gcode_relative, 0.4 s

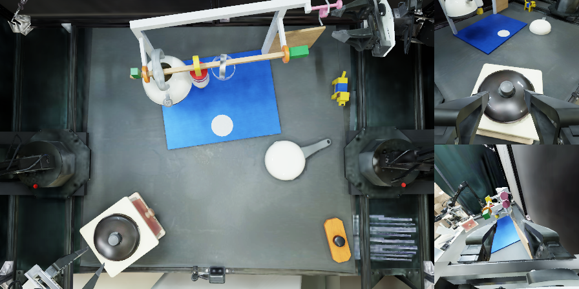R 319 -280 218, 7 99 7, 94 -5 -34, 53. L -221 285 185, 61 -60 -52, -70 -71 -1, 46. Camera 3 -10 870, 6 1 -100, 0 -100 -1

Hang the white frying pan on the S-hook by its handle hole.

T1 G91 G1 X-12.1 Y3.4 Z0.4 A-10.1 B11.5 C-6.7 S52.9
T2 G91 G1 X0.0 Y0.0 Z0.0 A0.0 B0.0 C0.0 S46.9
